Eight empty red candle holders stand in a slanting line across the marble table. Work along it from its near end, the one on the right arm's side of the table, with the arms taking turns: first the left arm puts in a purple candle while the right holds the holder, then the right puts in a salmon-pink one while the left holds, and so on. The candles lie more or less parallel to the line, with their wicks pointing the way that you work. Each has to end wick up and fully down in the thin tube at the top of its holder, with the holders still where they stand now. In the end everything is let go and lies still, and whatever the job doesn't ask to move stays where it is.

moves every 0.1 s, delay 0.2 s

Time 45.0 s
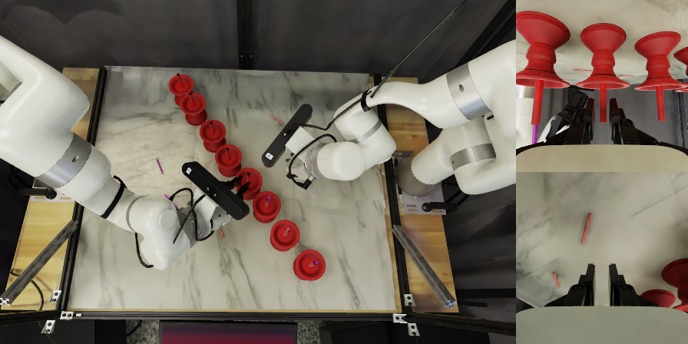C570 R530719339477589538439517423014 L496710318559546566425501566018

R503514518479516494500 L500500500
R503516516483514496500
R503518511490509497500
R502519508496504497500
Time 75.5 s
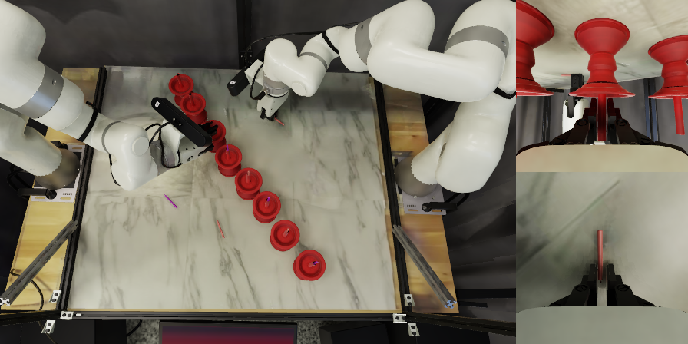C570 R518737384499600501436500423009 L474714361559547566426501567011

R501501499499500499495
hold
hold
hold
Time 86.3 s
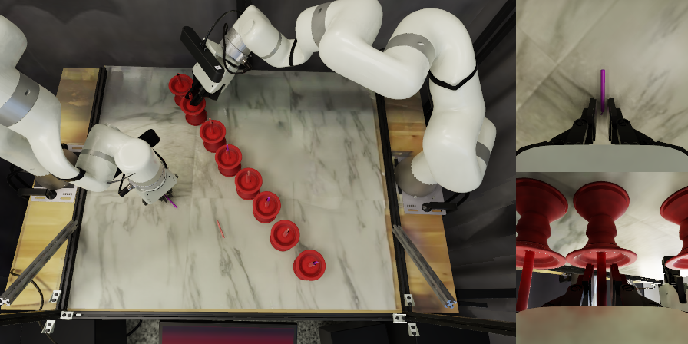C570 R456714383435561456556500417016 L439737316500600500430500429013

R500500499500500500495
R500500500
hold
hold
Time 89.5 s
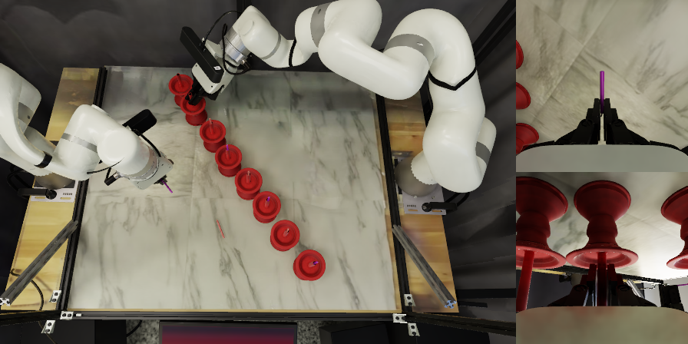C570 R456715383435561456556500417011 L440717324503598519419513443004

L511480536529519500500
L509481536529517501500
L509482537529515502500
L509483538529515502500
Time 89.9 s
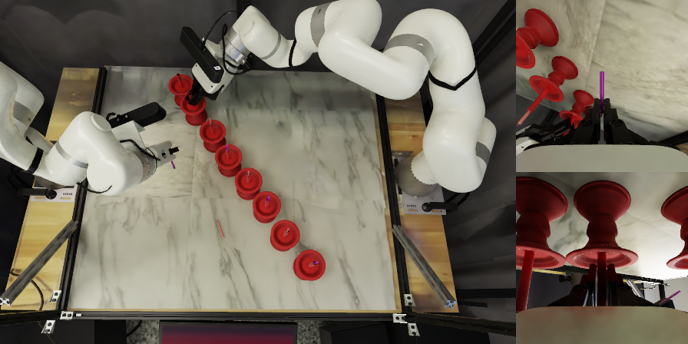C570 R456715383435561456556500417011 L445708339513584552407529476004

L508484538529515502500
L507485538530514503500
L507487538531513504500
L507489537531513505500
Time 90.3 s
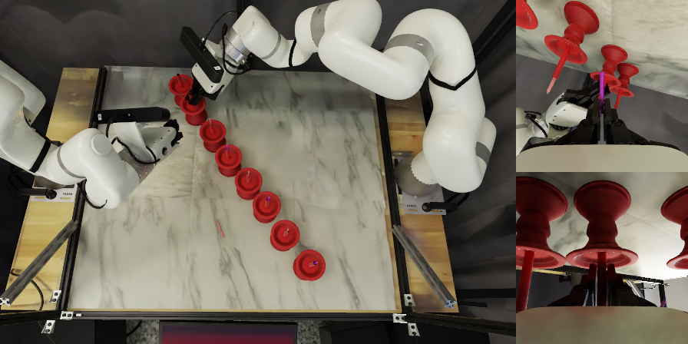C570 R456715383435561456556500417011 L450698357530550581406530516004

L505492534528512506500
L504494531525511506500
L504497529519507504500
L504500528514503504500
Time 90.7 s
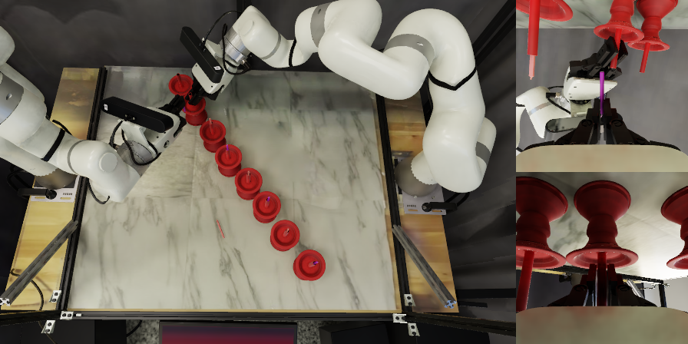C570 R456715383435561456556500417011 L455692372546513588411512544004

L505503522508500503500
L503506516503498501500
L502504508
L501502502
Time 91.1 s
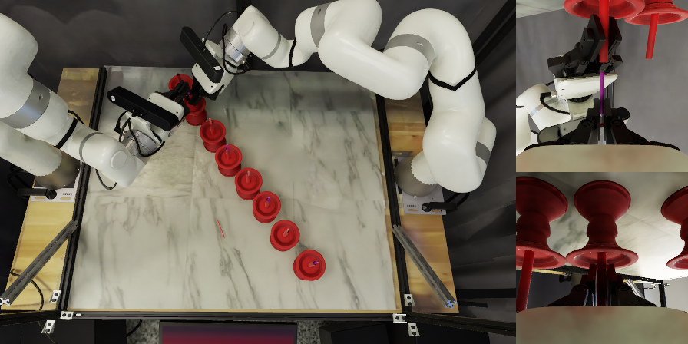C570 R456715383435561456556500417011 L457691382549500587413501549004

hold
hold
hold
hold
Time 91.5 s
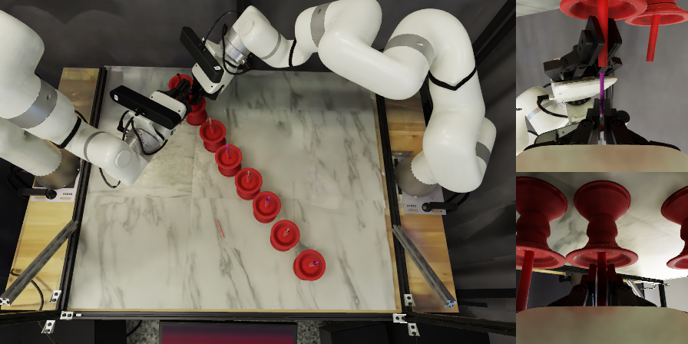C570 R456715383435561456556500417011 L458692383548499588412501548004

L499501500
L499502500
hold
L500502499
L500502499
L500502500
L500502500
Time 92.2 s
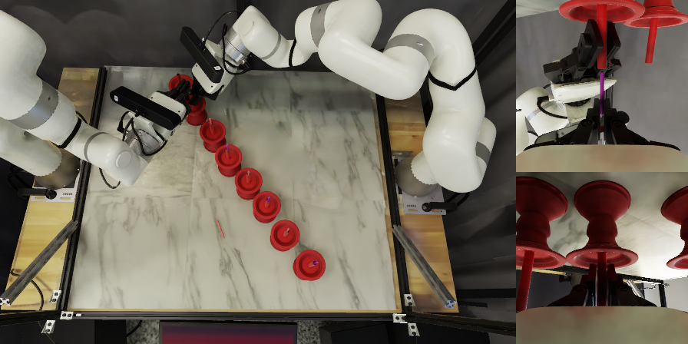C570 R456715383435561456556500417011 L457693383548499588412500548004

L500503500
L500503500
L500502500
L500502500
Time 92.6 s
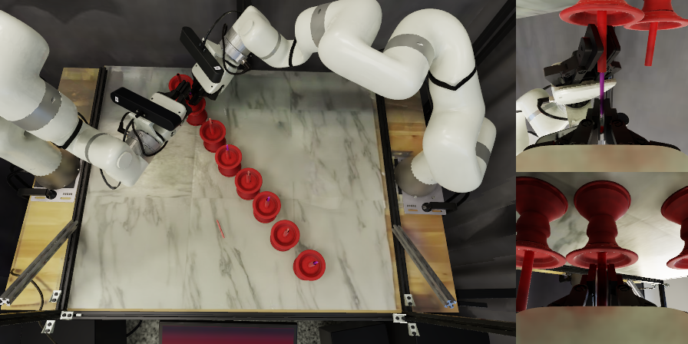C570 R456715383435561456556500417011 L457694383548499588412500548004

L500503500
L500502500
hold
hold
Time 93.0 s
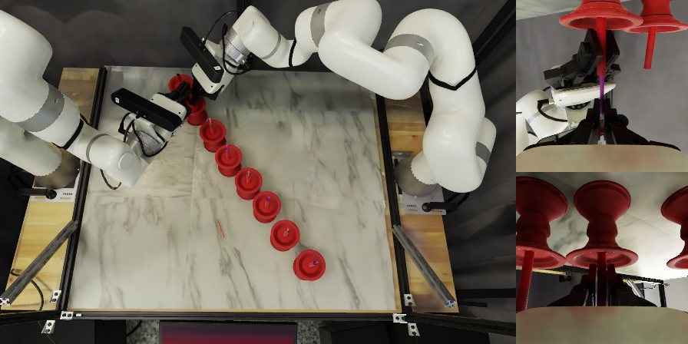C570 R456715383435561456556500417011 L457695383548499588412500548004

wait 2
L500503500
L500505500
L500509500
L500511500
L500512500
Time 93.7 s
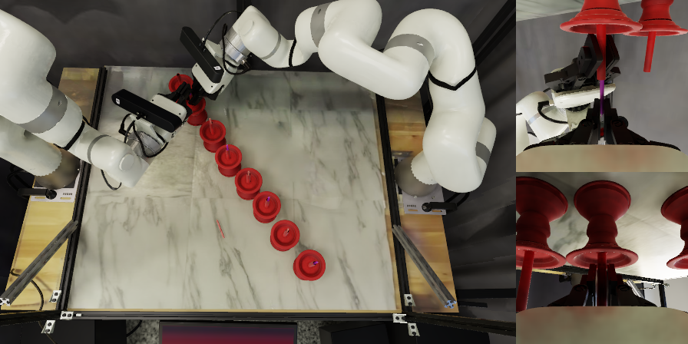C570 R456715383435561456556500417011 L457696383548499588412501548004

L500510499
L500507499
L500505500
L500503500500500500516
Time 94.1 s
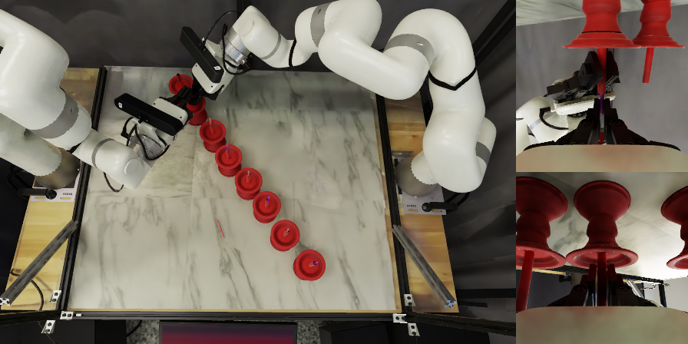C570 R456715383435561456556500417011 L457700383548499588412501548004

L500501500500500500516
L500500500500500500512
hold
hold
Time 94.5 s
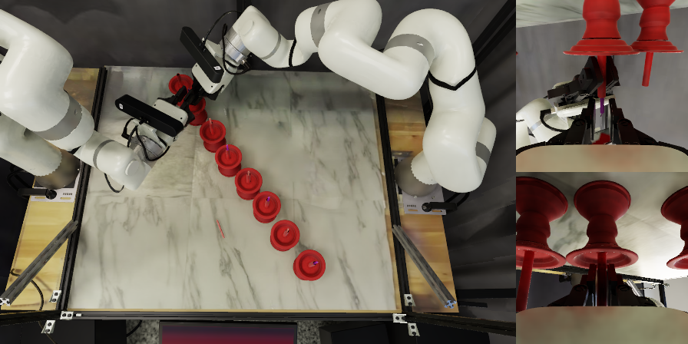C570 R456715383435561456556500417011 L457701383548499588412501548017

hold
R500500500500500500508 L499500498
R500500500500500500508 L497500495
R505494503500500500507 L495500491
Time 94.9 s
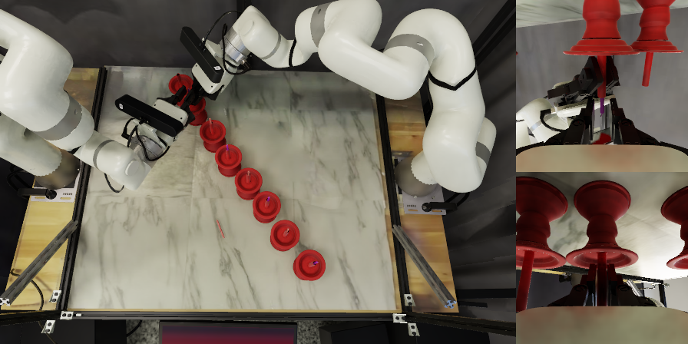C570 R456715383435561456556500417011 L457701383548499588412501548018

R511489507 L494500488
R517477507 L491501489498502502500
R522469503 L487502490496503503500
R522458487499500500500 L487502497494503504500
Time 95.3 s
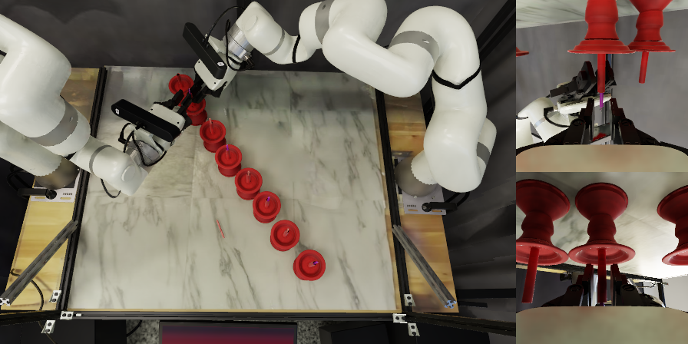C570 R459712385435561456556500417018 L455701379549500587413500549018

R521453472498501498500 L490503502492504505500
R516459462493506489500 L490502508492503504500
R513468461488510481500 L489502510493503504500
R509477463487513478495 L490502511493504504500
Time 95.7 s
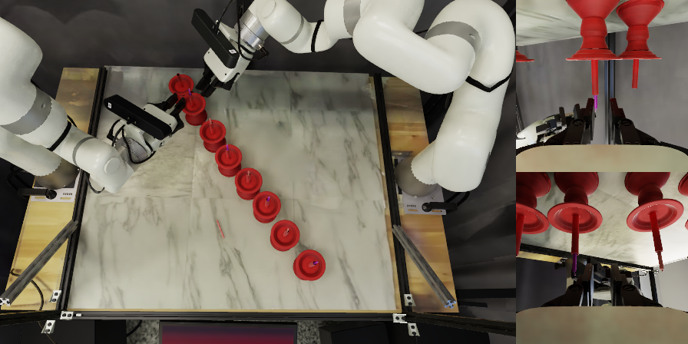C570 R467695378437563455553493416018 L451703378553512584416499554018

R506481467488515476495 L490502512493503504500
R504486466491516476500 L491502514494502504500
R503487466493518476500 L492502514494503503500
R503491463495519476500 L492503514494503503500
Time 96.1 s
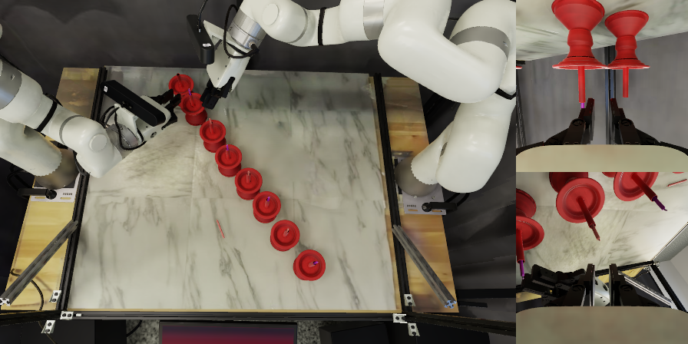C570 R471687363451574454525462411015 L447705382556524579419498558018

R503494464497520477500 L493503514494502504500
R502497463499521479500 L495503514494502504500
R502500463501522479500 L496502514494503503500
R502505462503523480500 L497503515494503504500
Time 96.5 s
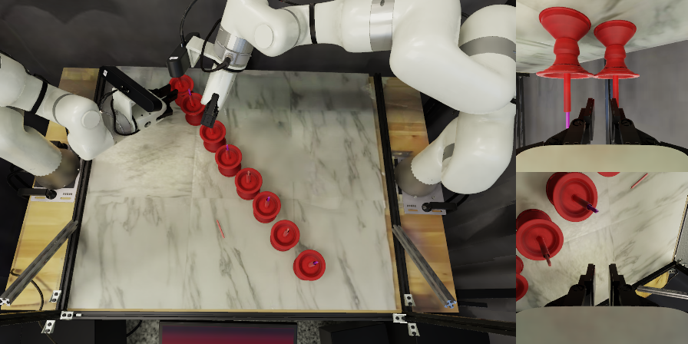C570 R473685348468586461480453414014 L445707387558535573422499563018

R501508464505524482500 L498504516494502504500
R502512464507525484500 L501504515496501502500
R502515464509526485500 L502505514497501501500
R502520463511527487500 L503506509
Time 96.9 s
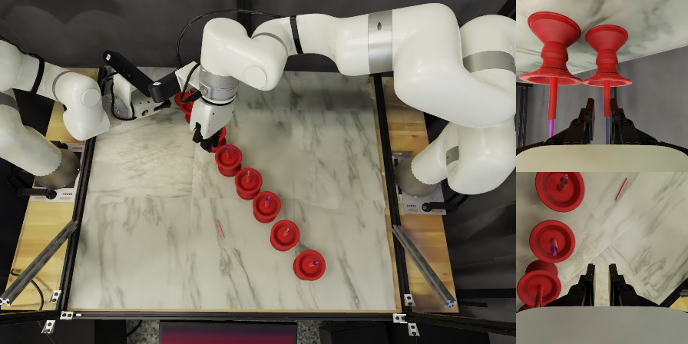C570 R474688333483595475437470429014 L444709393559545567425500566018

R501524463512526490500 L503504507
R502534460510517492500 L502503503
R502542458507509493500
R502550462504503496500
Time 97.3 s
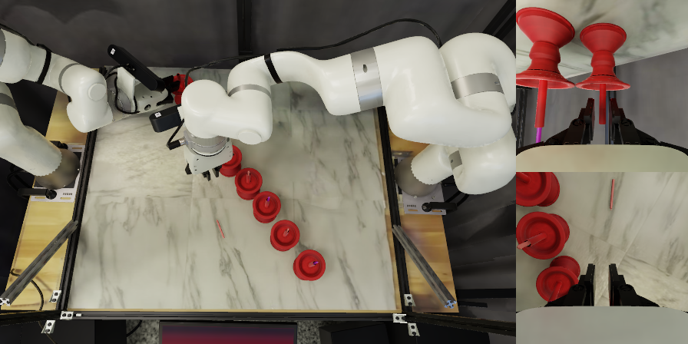C570 R475697317495600495410493457014 L445711396560546565426501567018

R501553467
R504550478
R504546486
R502533493
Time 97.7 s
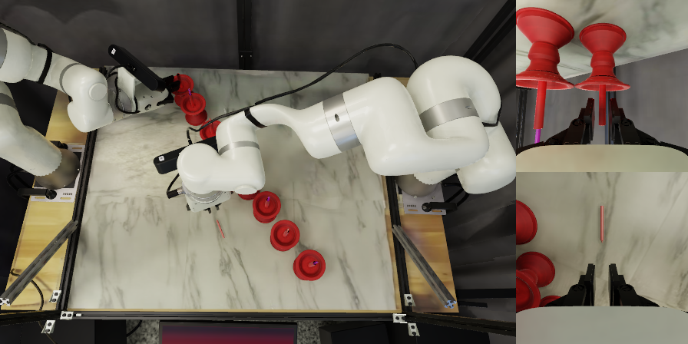C570 R475717303499600500408499461014 L445711396560547565426501567018

R502525496
R500512499
R501504499
hold
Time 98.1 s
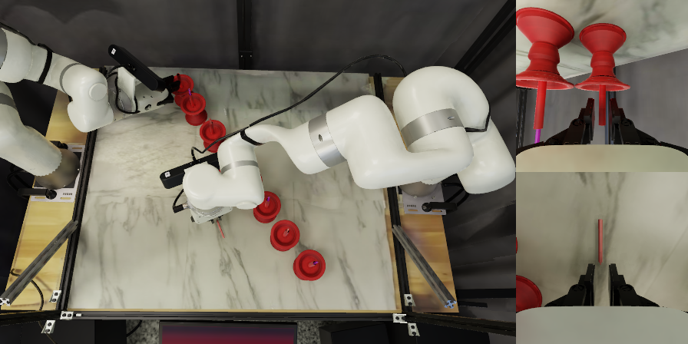C570 R476729300499600501408500461014 L445711397560547565426501567018

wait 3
R500504498 L502501503
R501509496 L504503506
R503513496 L506505508
R503514496 L507506508
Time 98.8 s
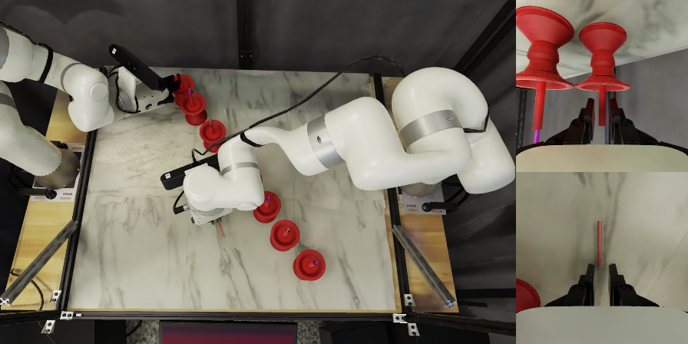C570 R476731299499600501408499461014 L446711397560546565426501567018

R502512497 L506506507
R501510498 L504505505
R500506500500501499495 L502503503500500501495
R501504500500501500495 L502501502500500501495
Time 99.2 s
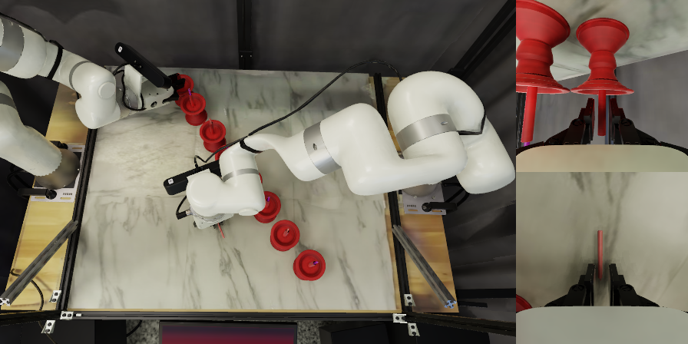C570 R477736298499600501408500461014 L448713400560546565426501567018

L501500501500500500495
L500501500500500500495
L500501500500500500495
hold
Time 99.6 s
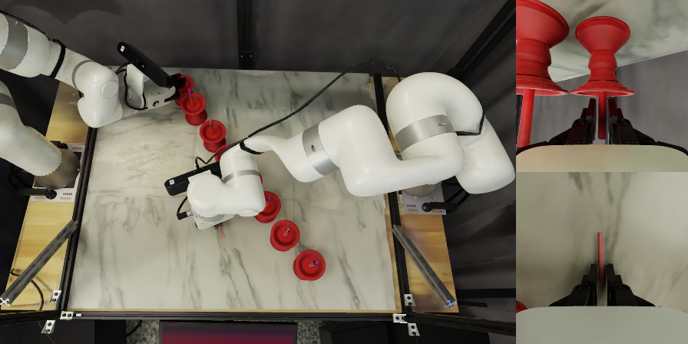C570 R477737298499600501407500462009 L449714401559547566426501567013

hold
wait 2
R500501500
R500501500500500500495
R500501500500500499495
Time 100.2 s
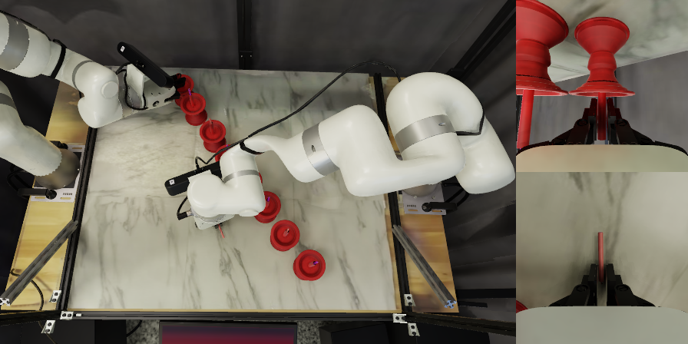C570 R477737298499600501407500462009 L449714401559547566426501567011

R500500500500500499495
hold
hold
hold
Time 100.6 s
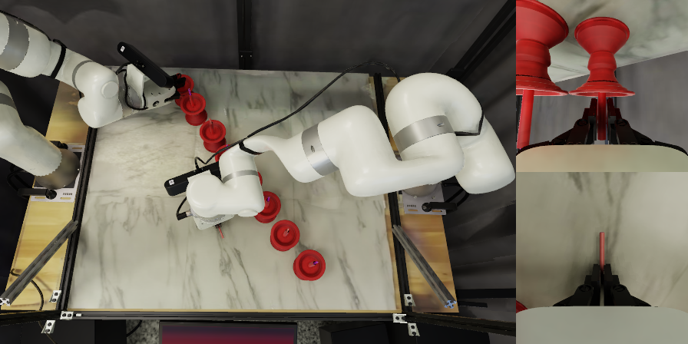C570 R477737298500600501407500462004 L449714401559547566426501567011

R500493500500500500508
R500486500
R498478500
R498473500
R498472500
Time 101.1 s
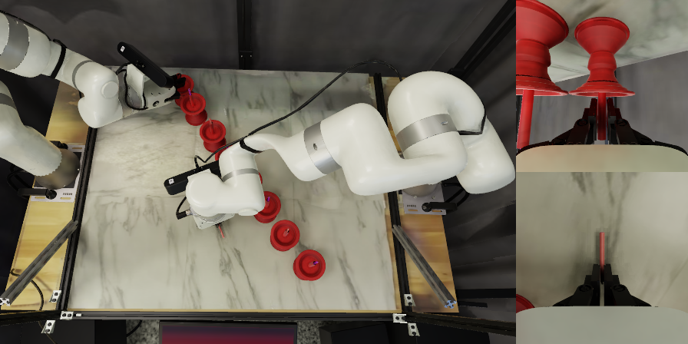C570 R477734298500600501407501462004 L449714401559547566426501567011

R498474500
R498485500
R498494500
hold
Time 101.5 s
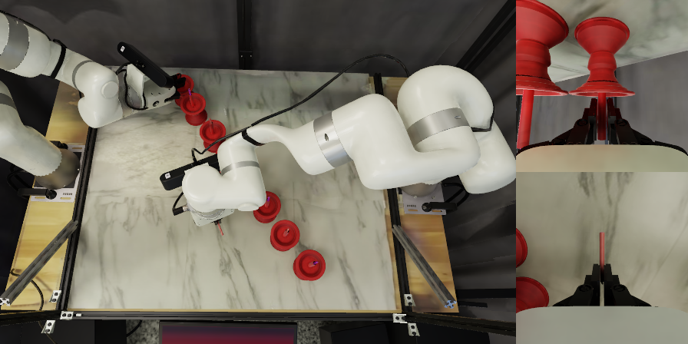C570 R477724298500600501408500462004 L449714401559547566426501567011

hold
R504487502
R508475503
R508455509
R509445516
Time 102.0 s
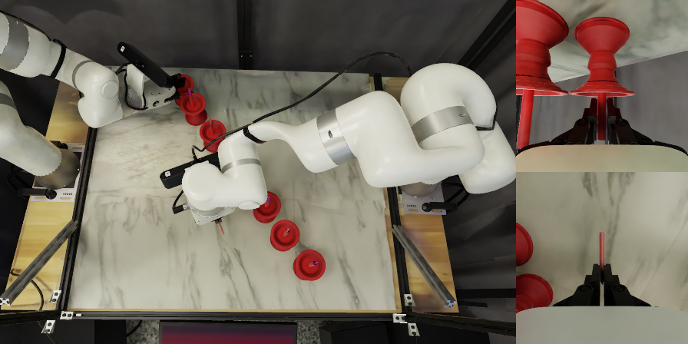C570 R478721298500600501407501462004 L449714401559547566426501567011

R503441526
R500444532
R495449537494497505500
R492452539489492508500
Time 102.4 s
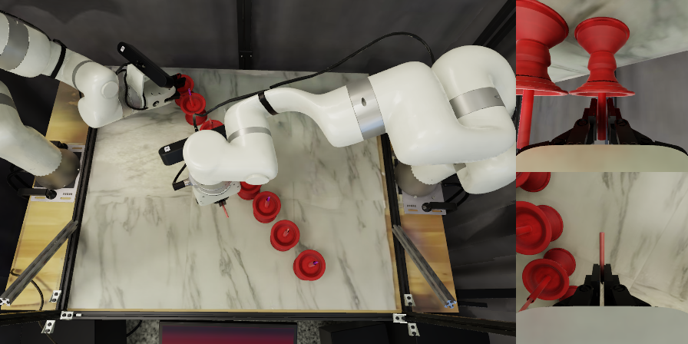C570 R482700306501600501408501462004 L449714401559547566426501567011

R493462541485485508500
R493469537482479510500
R492475537483478513500
R492477535484477516500
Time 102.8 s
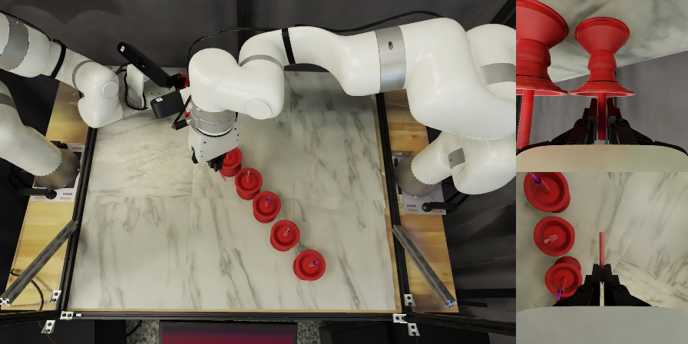C570 R479682322492598481418483446004 L449714401559547566426501567011

R491481535486478519500
R490484536487480522500
R491488536488482525500
R491490537490483526500
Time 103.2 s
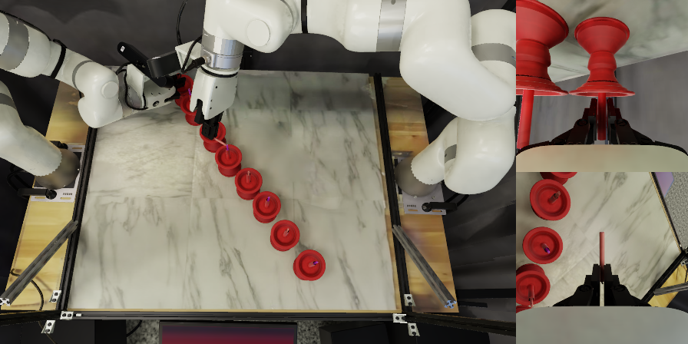C570 R475673337478586454450450429004 L449714401559547566426501567011

R491494537493485528500
R489495537494487531500
R490499536496490532500
R490501535498492532500
